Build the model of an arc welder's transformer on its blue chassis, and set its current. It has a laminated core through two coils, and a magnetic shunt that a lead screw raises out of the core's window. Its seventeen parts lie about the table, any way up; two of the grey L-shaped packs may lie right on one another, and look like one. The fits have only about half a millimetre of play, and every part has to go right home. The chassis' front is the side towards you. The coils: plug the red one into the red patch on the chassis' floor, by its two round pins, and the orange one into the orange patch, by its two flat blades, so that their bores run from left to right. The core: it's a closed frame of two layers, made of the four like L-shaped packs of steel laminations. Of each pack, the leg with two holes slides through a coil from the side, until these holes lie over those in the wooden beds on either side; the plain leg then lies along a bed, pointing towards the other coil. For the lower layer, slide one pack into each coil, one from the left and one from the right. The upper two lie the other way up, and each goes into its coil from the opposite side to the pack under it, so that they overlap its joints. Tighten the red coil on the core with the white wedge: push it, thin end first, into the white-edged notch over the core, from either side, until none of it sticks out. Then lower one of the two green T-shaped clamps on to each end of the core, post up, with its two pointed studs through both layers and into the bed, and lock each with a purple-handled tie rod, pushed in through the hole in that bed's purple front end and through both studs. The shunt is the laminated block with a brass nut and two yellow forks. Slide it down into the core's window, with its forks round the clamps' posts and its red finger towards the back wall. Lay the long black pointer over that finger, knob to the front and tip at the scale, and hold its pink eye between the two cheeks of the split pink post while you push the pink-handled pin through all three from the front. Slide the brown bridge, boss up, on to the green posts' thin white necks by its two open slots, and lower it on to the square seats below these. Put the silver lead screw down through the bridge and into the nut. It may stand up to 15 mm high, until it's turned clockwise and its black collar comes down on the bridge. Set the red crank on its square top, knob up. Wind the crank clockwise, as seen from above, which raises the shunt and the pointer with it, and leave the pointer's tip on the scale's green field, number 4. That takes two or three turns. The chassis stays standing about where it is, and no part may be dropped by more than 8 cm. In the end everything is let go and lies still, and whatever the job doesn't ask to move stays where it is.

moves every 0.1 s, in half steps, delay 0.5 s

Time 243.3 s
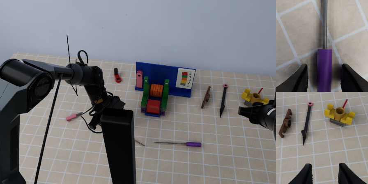C548 R586641361516569570597500477030 L480692380526595485447501415033

L500500500500502500492
L500500500500500500492
L500500500500500500492
hold
hold
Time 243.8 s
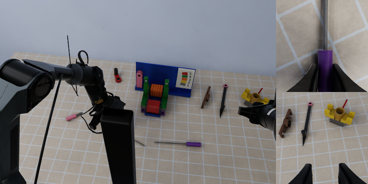C548 R586641361516569570597500477030 L480692380526596485447501415014

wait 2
L500474500
L500448500
L504428489497482509490
L509414482496464517490
L512430472498442527490
L511448466501426532490
L509466466505416532490
L507476469510410529490
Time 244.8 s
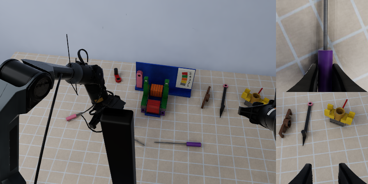C548 R586641361516569570597500477030 L480689380525595484447500415014

L508484471513410522490
L511488476519408517490
L515490481524410511490
L520490483529410504490
L524490484530412495490
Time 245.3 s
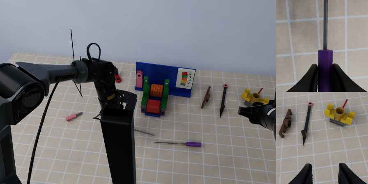C548 R586641361516569570597500477030 L484679373512599492488494401014

L526492486531412489490
L532496487532414481490
L536498486531416475490
L540504484528422469490
L544508483525426464490
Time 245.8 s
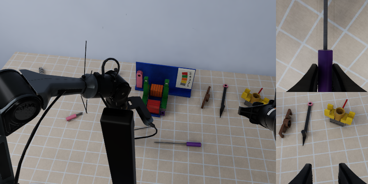C548 R586641361516569570597500477030 L487679366498600507548507413014

L541522490519438465490
L538536494513450468490
L526544508507470479490
L517546518504486487490
L513528534503496493490
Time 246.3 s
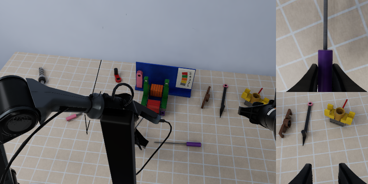C548 R586641361516569570597500477030 L493681360498597526589513456014

L511510547
L508498539
L510492527
L510492515
L510492511
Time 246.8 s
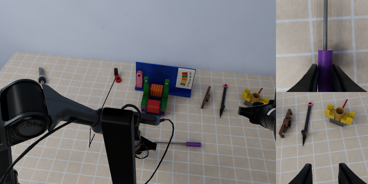C548 R586641361516569570597500477030 L499689359505594533598502481014

L509492509
L507494507
L503496506
L503496504
hold
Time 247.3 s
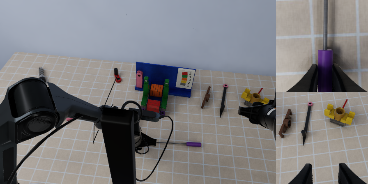C548 R586641361516569570597500477030 L499691364504594533598502482014

hold
hold
hold
L499498506
L502498512
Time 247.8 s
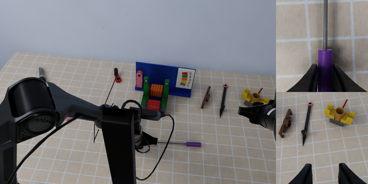C548 R586641361516569570597500477030 L500690365506594534598500482014

L502498510
L502500512
L500502512
L500502512
L500502512
L500502514
L500500514
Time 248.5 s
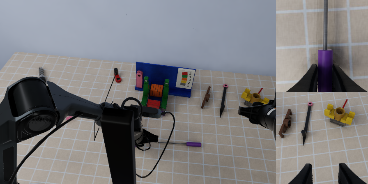C548 R586641361516569570597500477030 L501689366507594534598500481014

L500500514
L502500516
L500500514
L500500514
L500500514
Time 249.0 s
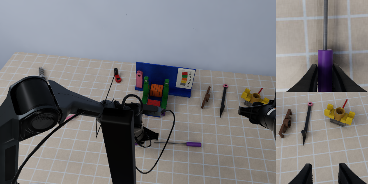C548 R586641361516569570597500477030 L501690369507594534598500482014

L502500512
L499500508
hold
hold
hold
